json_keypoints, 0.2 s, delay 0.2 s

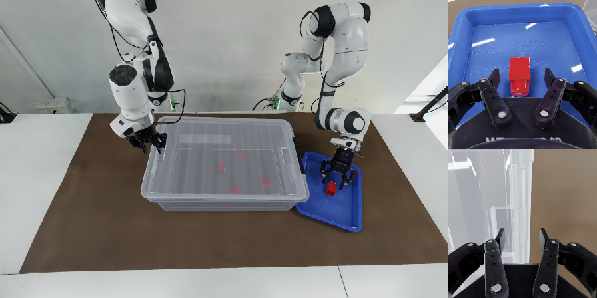R 549 -311 186, 0 0 -100, -2 -100 0, 53. L 632 449 32, 69 -35 -64, -45 -89 1, 70. Camera 1050 -68 864, -60 4 -80, 3 100 3
{"right": {"points": [549.0, -310.8, 306.1, 550.1, -274.3, 186.2, 548.5, -346.8, 186.0]}, "left": {"points": [549.5, 490.7, 108.1, 612.0, 408.6, 32.1, 652.3, 489.1, 31.6]}}

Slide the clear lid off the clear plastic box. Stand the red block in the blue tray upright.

{"right": {"points": [547.8, -311.0, 304.5, 548.4, -294.2, 184.6, 547.7, -327.4, 184.5]}, "left": {"points": [555.9, 488.3, 102.7, 626.4, 424.4, 25.5, 648.9, 468.7, 25.4]}}
